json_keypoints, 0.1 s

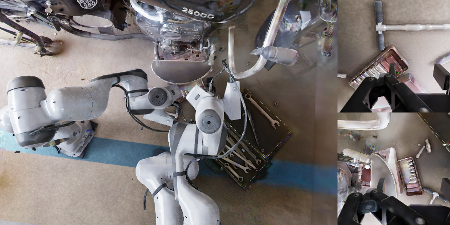R 351 -312 375, 46 0 -89, -80 -44 -41, 89. L 288 -129 139, 14 -1 -99, -8 100 -3, 65. Camera 76 -234 1447, 13 5 -99, 38 -93 0
{"right": {"points": [295.9, -312.0, 481.5, 394.7, -288.1, 397.6, 308.2, -336.3, 352.6]}, "left": {"points": [270.9, -127.5, 257.3, 284.4, -87.2, 137.4, 291.5, -171.4, 139.7]}}

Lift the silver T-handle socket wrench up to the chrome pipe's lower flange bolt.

{"right": {"points": [296.0, -311.9, 481.3, 394.8, -288.0, 397.5, 308.3, -336.2, 352.4]}, "left": {"points": [250.9, -162.0, 230.2, 262.1, -122.3, 109.8, 270.3, -207.1, 112.7]}}
